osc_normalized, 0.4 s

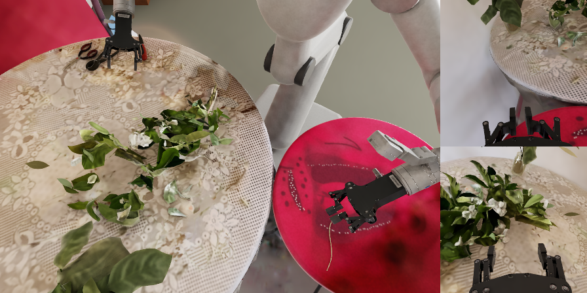R 432 -298 215, 74 51 -43, 66 -69 31, 61. L 474 356 185, 76 -49 -42, -63 -71 -31, 13. Camera 739 307 801, -37 -34 -87, -59 80 -6

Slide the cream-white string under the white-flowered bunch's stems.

[-0.086, 0.085, -0.070, -0.290, 0.028, 0.348, -0.70, 0.047, 0.050, -0.102, 0.248, 0.010, -0.324, 0.65]
